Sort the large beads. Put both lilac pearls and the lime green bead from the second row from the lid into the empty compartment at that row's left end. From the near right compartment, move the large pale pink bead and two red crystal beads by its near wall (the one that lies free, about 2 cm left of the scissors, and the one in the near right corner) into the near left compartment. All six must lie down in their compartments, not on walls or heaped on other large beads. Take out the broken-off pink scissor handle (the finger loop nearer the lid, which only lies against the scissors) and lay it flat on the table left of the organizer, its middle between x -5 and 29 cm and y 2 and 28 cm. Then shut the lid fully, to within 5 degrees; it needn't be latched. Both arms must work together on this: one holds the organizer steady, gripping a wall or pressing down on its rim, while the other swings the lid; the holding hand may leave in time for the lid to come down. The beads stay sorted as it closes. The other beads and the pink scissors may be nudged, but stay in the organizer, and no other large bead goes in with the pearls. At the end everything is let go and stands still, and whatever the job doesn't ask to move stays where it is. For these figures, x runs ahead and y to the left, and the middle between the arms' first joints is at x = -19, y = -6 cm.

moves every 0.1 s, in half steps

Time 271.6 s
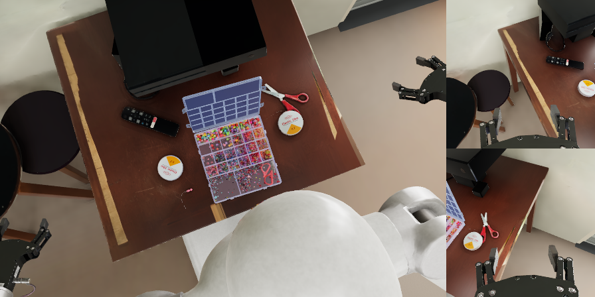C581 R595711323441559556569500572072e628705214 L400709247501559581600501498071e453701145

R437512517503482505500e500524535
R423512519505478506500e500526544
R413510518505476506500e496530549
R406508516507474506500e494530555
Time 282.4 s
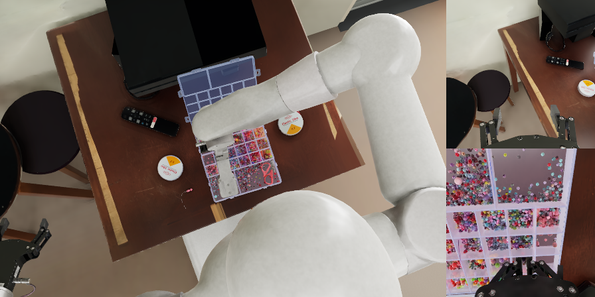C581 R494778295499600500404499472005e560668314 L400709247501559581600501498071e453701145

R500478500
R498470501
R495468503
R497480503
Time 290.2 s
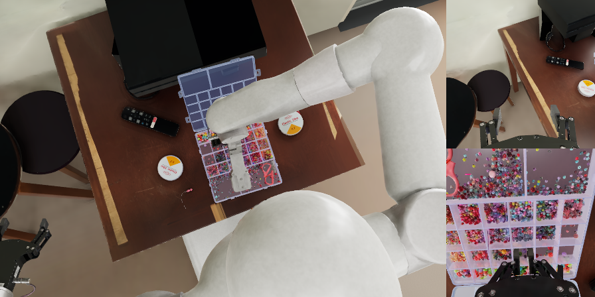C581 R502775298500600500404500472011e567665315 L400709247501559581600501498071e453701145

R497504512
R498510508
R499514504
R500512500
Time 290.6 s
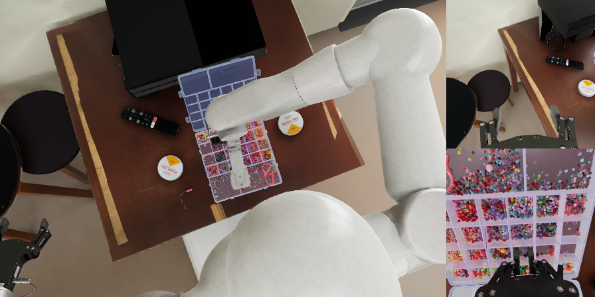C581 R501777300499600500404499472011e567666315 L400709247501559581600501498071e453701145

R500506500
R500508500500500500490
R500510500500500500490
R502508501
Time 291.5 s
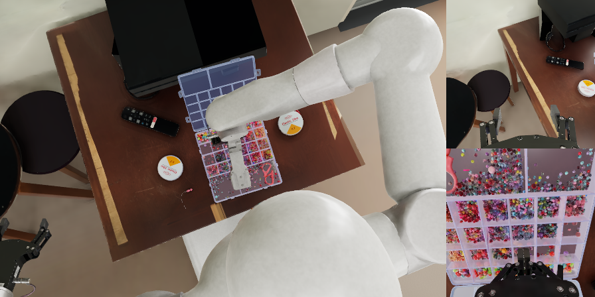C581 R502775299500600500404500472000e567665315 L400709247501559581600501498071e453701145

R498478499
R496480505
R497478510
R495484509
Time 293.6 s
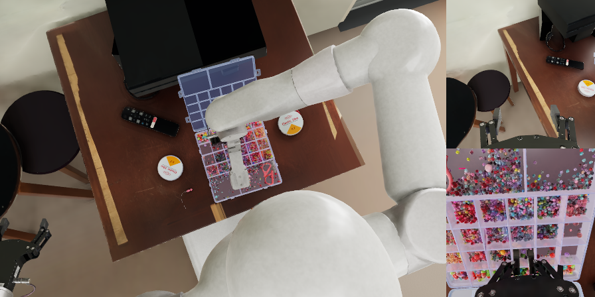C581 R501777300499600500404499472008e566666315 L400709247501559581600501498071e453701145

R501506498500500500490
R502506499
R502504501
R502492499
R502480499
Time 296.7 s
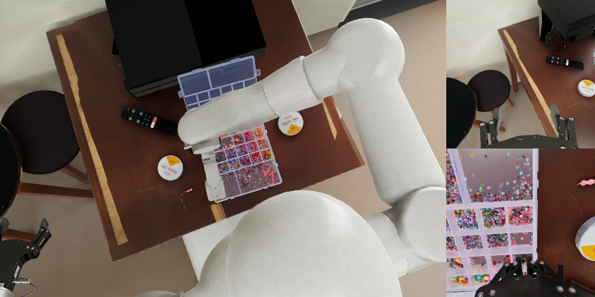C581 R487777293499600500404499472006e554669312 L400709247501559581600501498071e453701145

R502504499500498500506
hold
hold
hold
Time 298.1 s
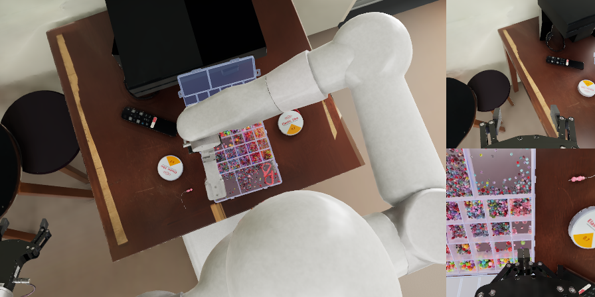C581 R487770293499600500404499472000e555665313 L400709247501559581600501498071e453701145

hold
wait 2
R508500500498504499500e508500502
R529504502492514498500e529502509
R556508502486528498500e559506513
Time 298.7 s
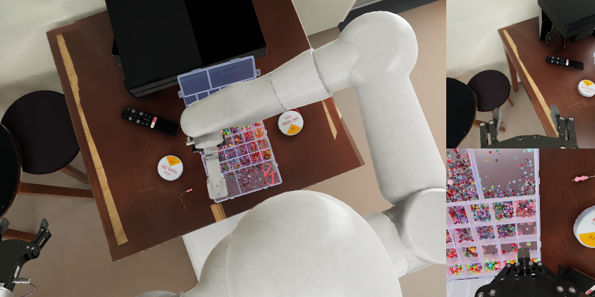C581 R491770293500600496402499479000e560665313 L400709247501559581600501498071e453701145

R582510499480542498500e587508515
R600510494474550496500e607510513
R608508488473556494500e620512504
R608504480473560492500e625512493
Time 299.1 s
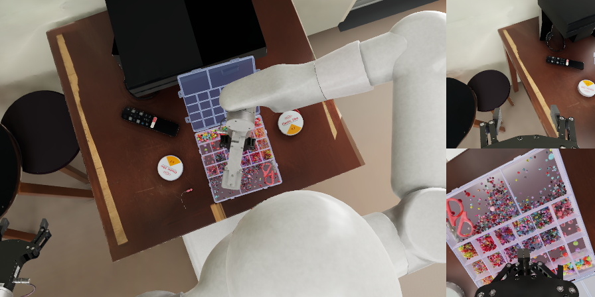C581 R510771291498598478401502516000e580667315 L400709247501559581600501498071e453701145

R602500472473558492500e623510484
R593496469474554495500e614506475
R576494468479546494500e598504471
R558494473485536494500e572504473
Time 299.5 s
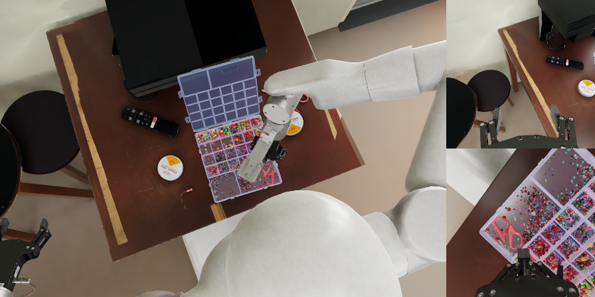C581 R527770284492593464413511548000e601668311 L400709247501559581600501498071e453701145

R532496482490522497500e545502482
R514500494496508499500e519500493
R505502497
hold
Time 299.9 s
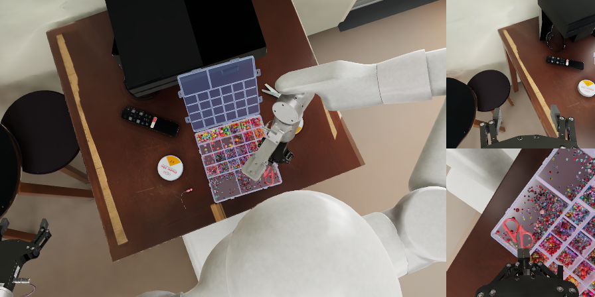C581 R530770283491592462417513553000e605669309 L400709247501559581600501498071e453701145

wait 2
R496510493500500500507
R489516486
R487520481
R491514489
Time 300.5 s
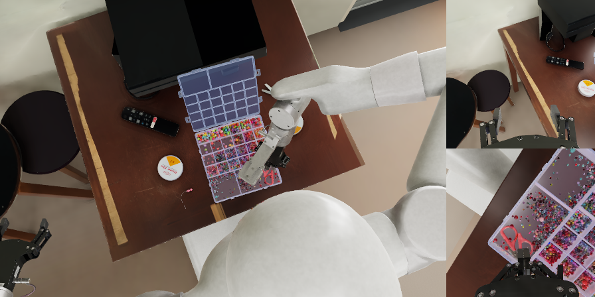C581 R528772281490592462416513553000e603670310 L400709247501559581600501498071e453701145

R495518490
R496524493
R500522494
R501516498
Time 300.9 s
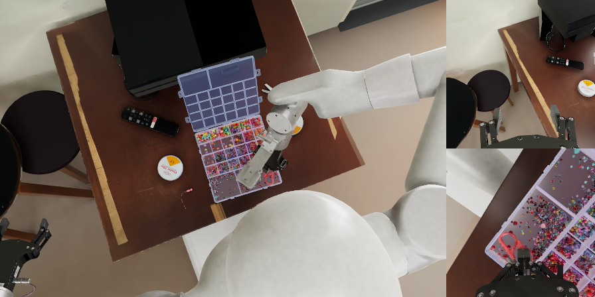C581 R527776279490592462417513553000e601672310 L400709247501559581600501498071e453701145

R499512502
R500510500
R500506500
hold
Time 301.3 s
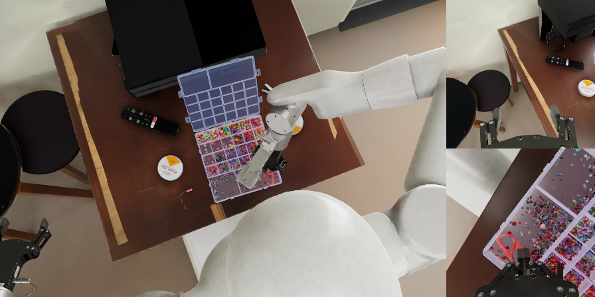C581 R527777279490592462417513553000e601673311 L400709247501559581600501498071e453701145

R498502501
R495502503
R495502503
R493502504
R495502503
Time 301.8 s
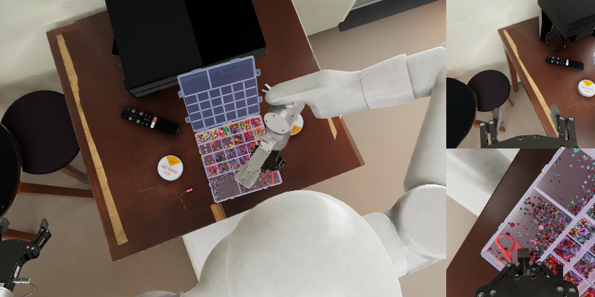C581 R526777279491592462416514553000e600673311 L400709247501559581600501498071e453701145

R497502503
R499492504
R499482504
R504484499500500500514
R512492495500500500509
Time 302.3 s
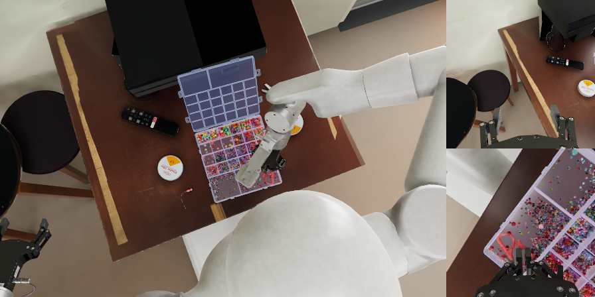C581 R527775279491592462416514553007e601672311 L400709247501559581600501498071e453701145

R509502497500502500505
R504508499
R502510501
R501512502
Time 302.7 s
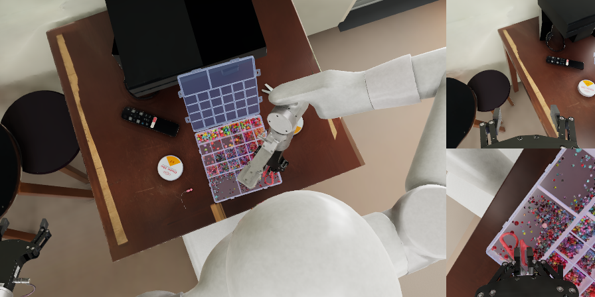C581 R528776279490592462417514554009e602673310 L400709247501559581600501498071e453701145

R500510500500500500495
R501506498500498500495
hold
hold
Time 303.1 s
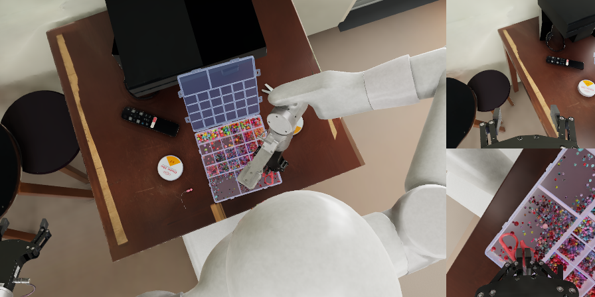C581 R528777279491592462417514553003e601673310 L400709247501559581600501498071e453701145

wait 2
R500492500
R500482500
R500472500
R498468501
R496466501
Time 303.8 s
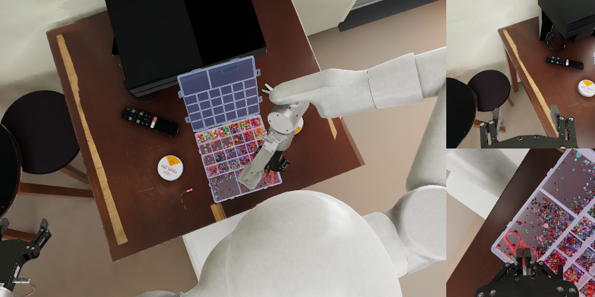C581 R528772278491592462416514553003e603671310 L400709247501559581600501498071e453701145

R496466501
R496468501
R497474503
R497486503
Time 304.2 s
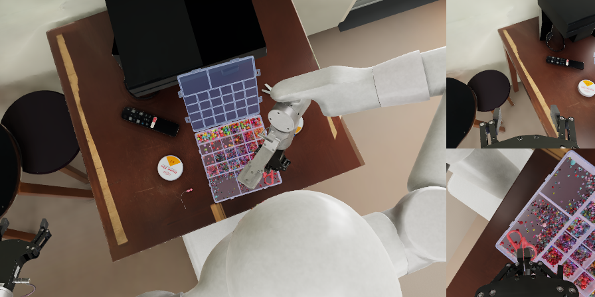C581 R527767278491592462416514553000e604668310 L400709247501559581600501498071e453701145

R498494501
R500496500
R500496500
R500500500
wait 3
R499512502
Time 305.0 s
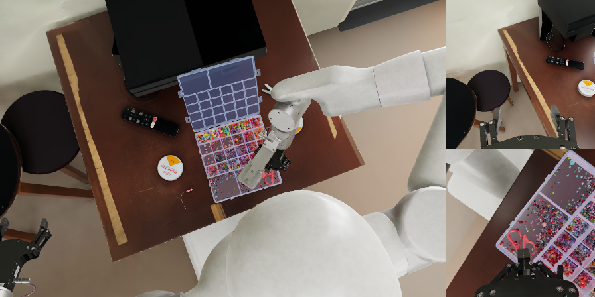C581 R527767278491592462416514553000e604668310 L400709247501559581600501498071e453701145

R497524503
R497528503
R499528502
R500520500
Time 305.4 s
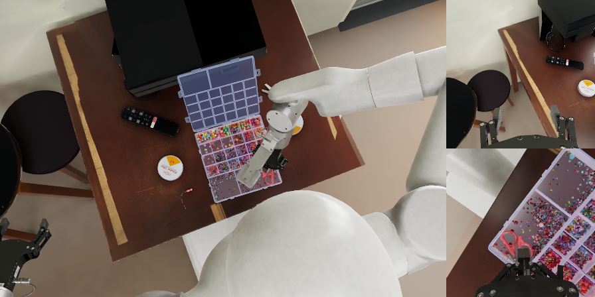C581 R527772279490592462416513553000e602671310 L400709247501559581600501498071e453701145

R501518498
R499520498
R501520496
R501516496
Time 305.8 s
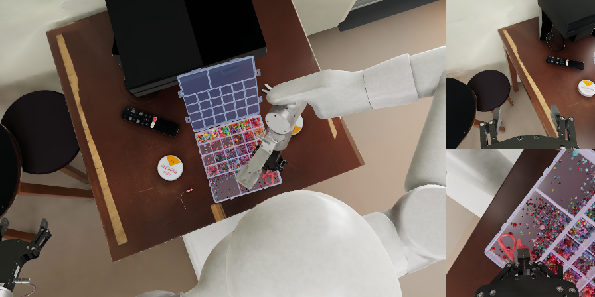C581 R526776279490592462416513553000e601672311 L400709247501559581600501498071e453701145

R501512498
R500510500
R502510501
R502506501
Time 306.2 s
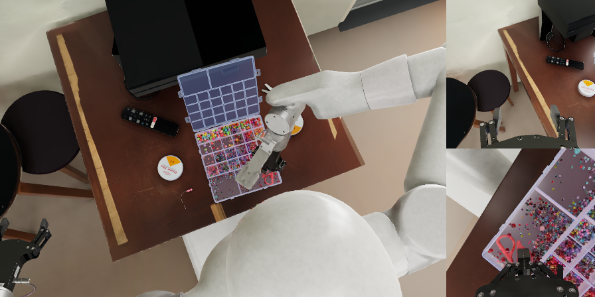C581 R526777279490592462416513553000e600673311 L400709247501559581600501498071e453701145

hold
R501502502
R499502504
R498502508
R497502510
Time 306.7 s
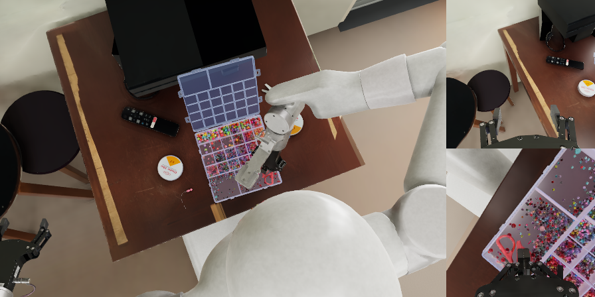C581 R526777279491592461416514553000e600673311 L400709247501559581600501498071e453701145

R497502510
R497502510
R497492510
R499484510
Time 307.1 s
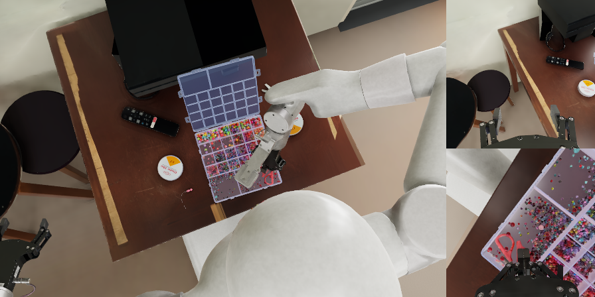C581 R526777280491592461416514553000e600673311 L400709247501559581600501498071e453701145

R500484506502502501509
R502490501500502500509
R502492499500500500508
R502494499
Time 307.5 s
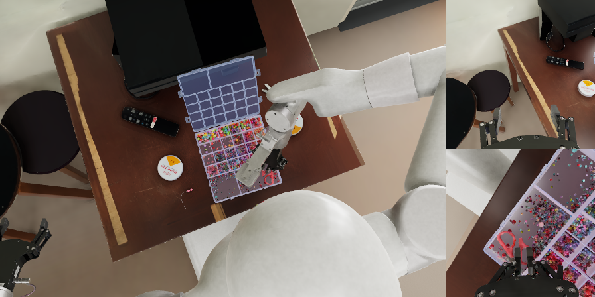C581 R527775280491592462417514553008e601672311 L400709247501559581600501498071e453701145

R502494499
R505494497
R505494497
R504496499
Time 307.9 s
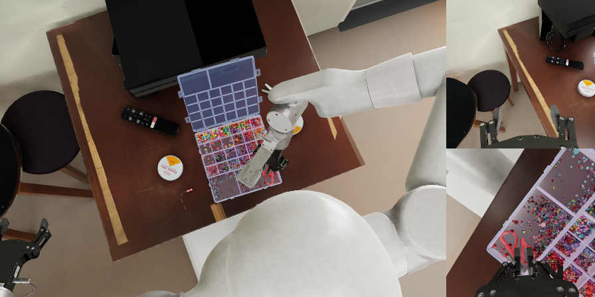C581 R527774279491592462417514553009e602672310 L400709247501559581600501498071e453701145

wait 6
R500504500
R501506498
R501508498
R500508500
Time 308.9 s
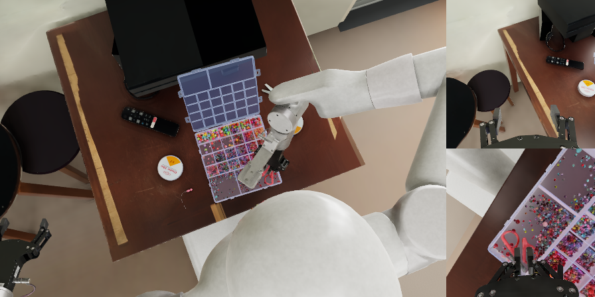C581 R528775279491592462417514553009e602672310 L400709247501559581600501498071e453701145

R500506500
R498506499
R498506499
R498508499
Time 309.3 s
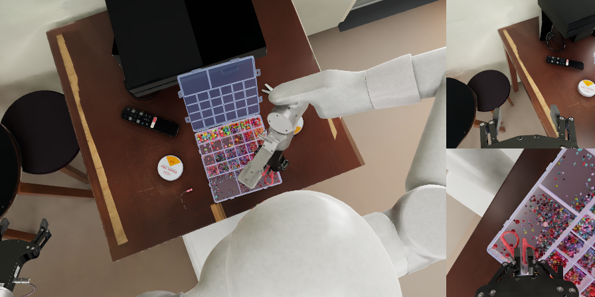C581 R528776279491592462417514553009e602672310 L400709247501559581600501498071e453701145

R498508499
R498508499
R498508499
R500504500
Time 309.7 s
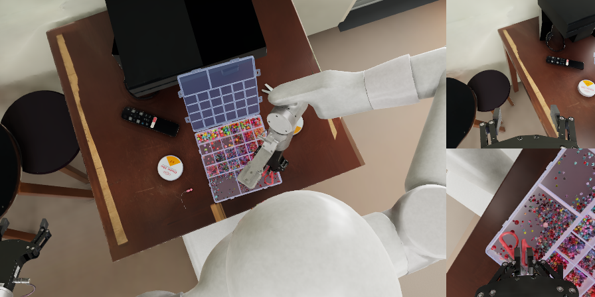C581 R528777279491592462417514553009e601673310 L400709247501559581600501498071e453701145

hold
hold
R500504500499500502495
R500506500499500502495
R499504502
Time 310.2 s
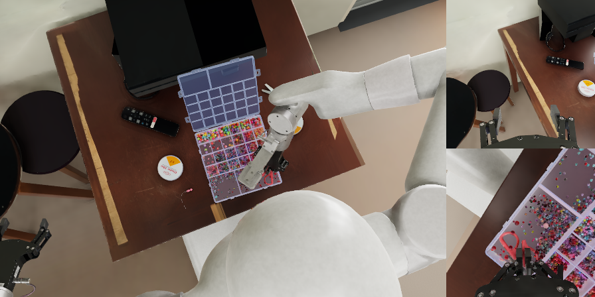C581 R528777279490592462416513553004e602673310 L400709247501559581600501498071e453701145

hold
hold
hold
R499504502500502500508
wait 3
R499500502
R500498500
R500496500
R499494502
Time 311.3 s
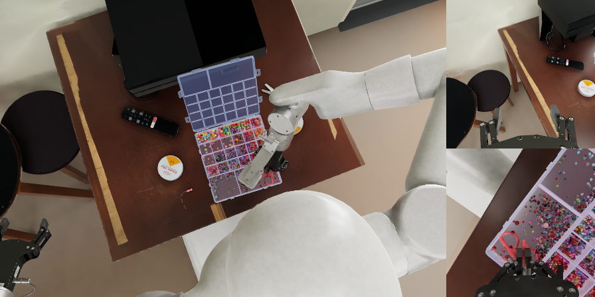C581 R528777279490592462417514554004e602673310 L400709247501559581600501498071e453701145

R499490502
R498486499
R498490499
R496494501
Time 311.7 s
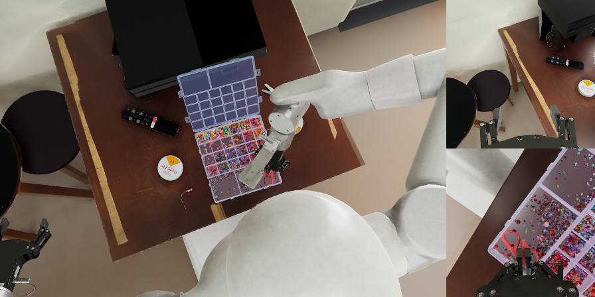C581 R528776279490592462417514554004e602672310 L400709247501559581600501498071e453701145

R496496501
R496496501
R496496501
R496496501
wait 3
R500488500
R499476498
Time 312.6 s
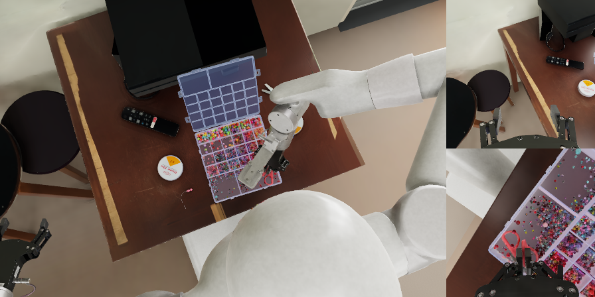C581 R528774279490592461417514554004e603672310 L400709247501559581600501498071e453701145

R498480499
R499480502
R502474501
R500470500
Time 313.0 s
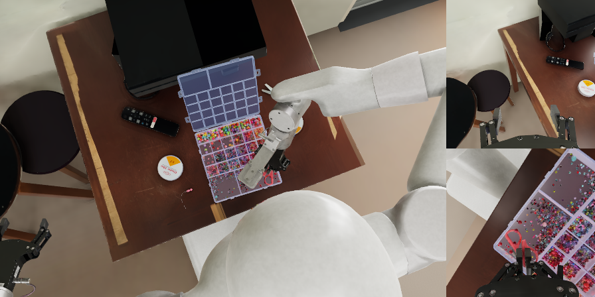C581 R528769279490592461417514554004e604669310 L400709247501559581600501498071e453701145

R498476499
R499488502
hold
hold
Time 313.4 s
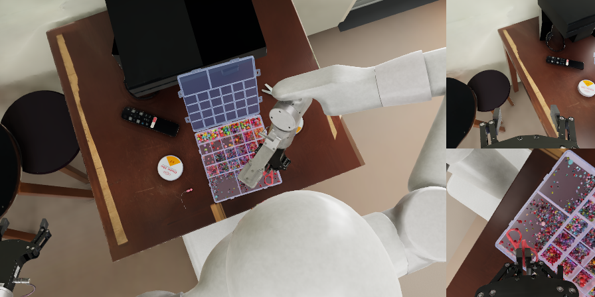C581 R528767279490592462417513554004e604668310 L400709247501559581600501498071e453701145

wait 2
R491502503e488502505
R467508511503498497500e460508515
R432514519505498497500e424516523
R398516514503498497500e394524527
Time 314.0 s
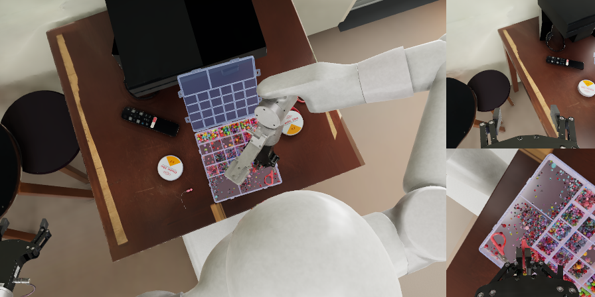C581 R518768282492593463417514554004e594670312 L400709247501559581600501498071e453701145

R372514504e373530521
R353508482e362534509
R353500463499498504500e366532496
R363494447e381530486
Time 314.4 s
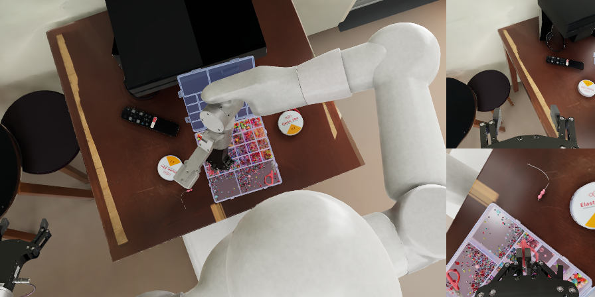C581 R490769279491593464417513554004e570676314 L400709247501559581600501498071e453701145

R392492449497500503500e406524480
R433494459495500503500e440516484
R471500485e475506493
R492502498
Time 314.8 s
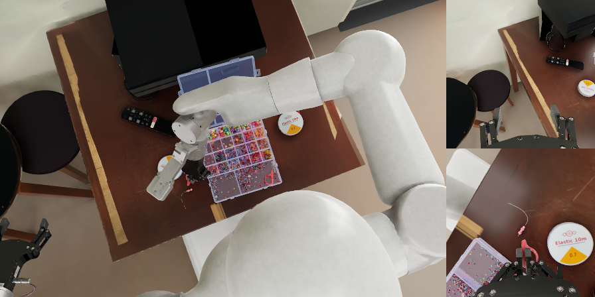C581 R478768272490592462417513554004e558678312 L400709247501559581600501498071e453701145

hold
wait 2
R500512500
R500524500
R501532498
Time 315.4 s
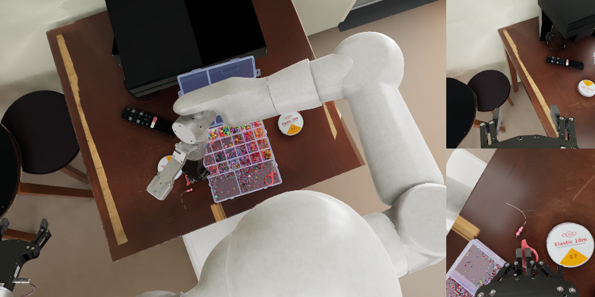C581 R478771273490592462417513554004e558680311 L400709247501559581600501498071e453701145

R501534498
R502532499
R502528499
R502522499
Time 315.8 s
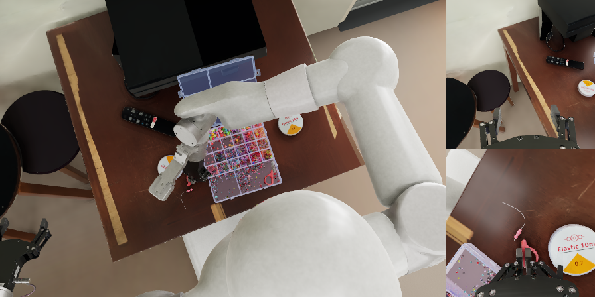C581 R478776273490592462417513554004e557683310 L400709247501559581600501498071e453701145

R501516498
R500510500500498500514
R500504500500498500507
R502504501
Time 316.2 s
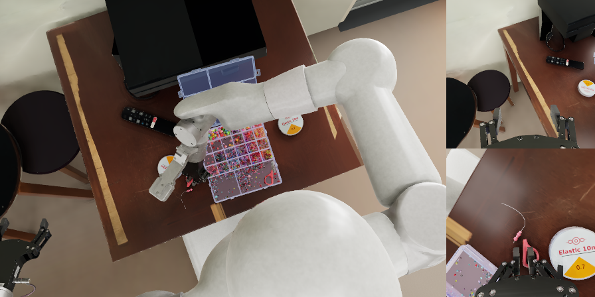C581 R478777272490592461416513553011e557683310 L400709247501559581600501498071e453701145

R503506503
R504506501
R504504501
R503496503
R503486503
R503474503
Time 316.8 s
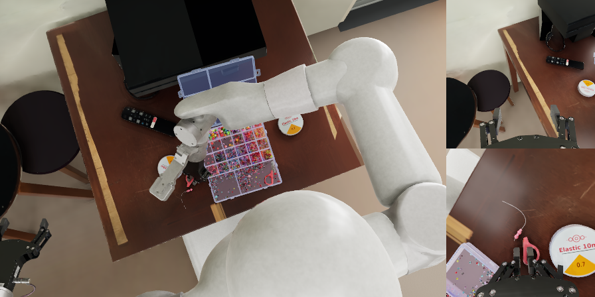C581 R479776273491592462416513553010e557683310 L400709247501559581600501498071e453701145

R500466500e509494505
R498464501e509496505
R497466497
R498468499
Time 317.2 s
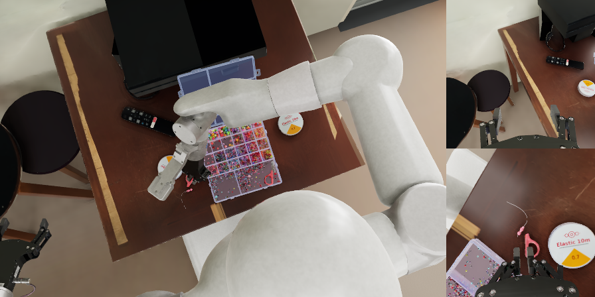C581 R479770273491592462416514553010e559681311 L400709247501559581600501498071e453701145

R498476499
R498488501
R498494499
R498494499
R498494499
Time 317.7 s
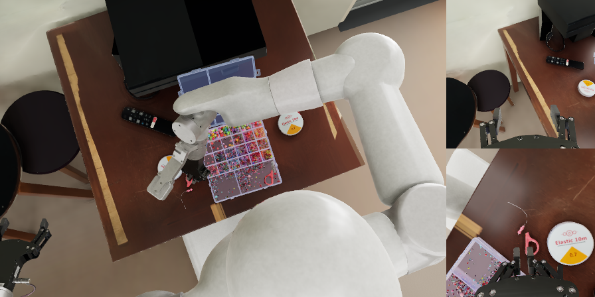C581 R479768273490592462416513553010e559680312 L400709247501559581600501498071e453701145

R498494499
hold
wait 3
R499500498e500500500
R496498493499502502500e500496500
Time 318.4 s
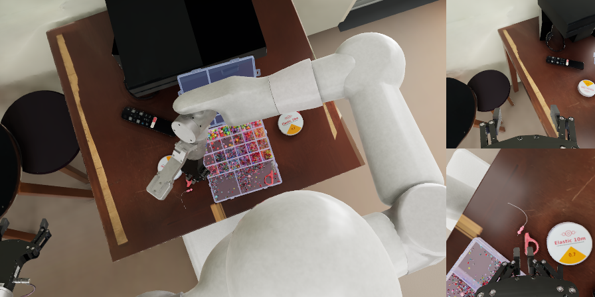C581 R478768272490592462417513554010e559680312 L400709247501559581600501498071e453701145

R494498486499506504500e501492502
R495498482498508506500e503486503
R496498478498510506500e503482505
R498498479498512506500e503480505
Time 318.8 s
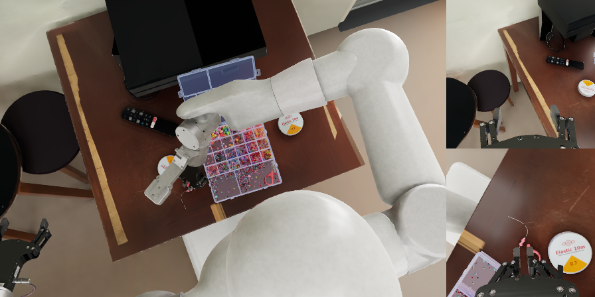C581 R476766267483590460420511559010e560677312 L400709247501559581600501498071e453701145

R502498478499514504500e505476506
R508500479501516502500e505474506
R513502483502520501500e507470506
R522506488502522499500e507468506
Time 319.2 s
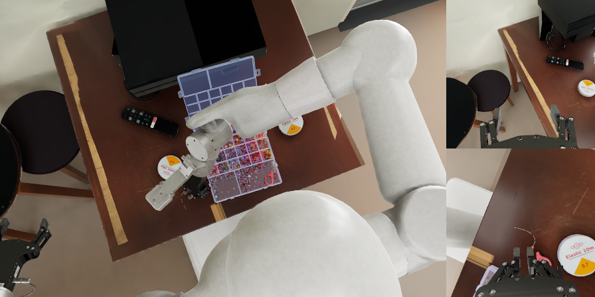C581 R477766263475589463429510570010e561672313 L400709247501559581600501498071e453701145

R533508495506522495500e509468505
R544512500509524492500e509466505
R553514505509526490500e510466503
R564516510512524487500e510466503
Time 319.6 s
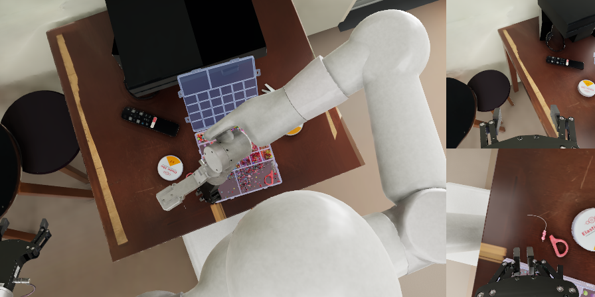C581 R486768262474593472445509583010e562665314 L400709247501559581600501498071e453701145

R574518518513524483500e508468502
R581516522516522482500e508468500
R584514525516520480500e508470500
R587510524516518480500e506472500
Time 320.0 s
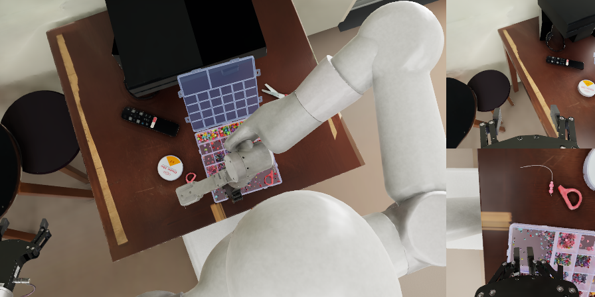C581 R502771266484598486461507592010e564659314 L400709247501559581600501498071e453701145

R586508526516516480500e506474500
R582504524516512480500e506478500
R571500521513510483500e506482500
R560500516510508486500e504484499
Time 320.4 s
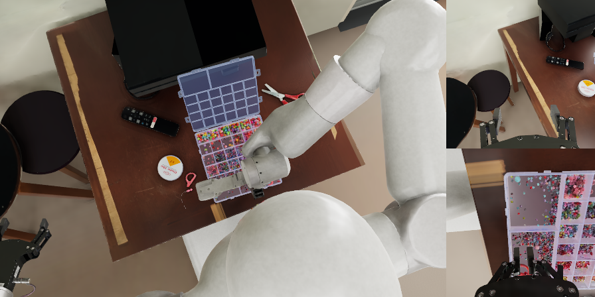C581 R518772270496600497470502595010e566655314 L400709247501559581600501498071e453701145

R545500516510506488500e502488499
R526498510506502493500e502494501
R512500503e502498501
R506502502
